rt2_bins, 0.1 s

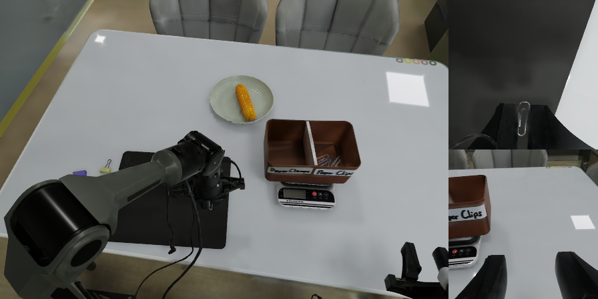R 191 -289 177, 95 0 -32, 1 -100 3, 36. L 272 117 54, 1 -3 -100, 26 -96 3, 6. Camera 4 35 733, 52 9 -85, 18 -98 0

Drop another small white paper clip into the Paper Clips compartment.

0 128 128 128 128 128 128 145 128 127 128 128 127 127 248
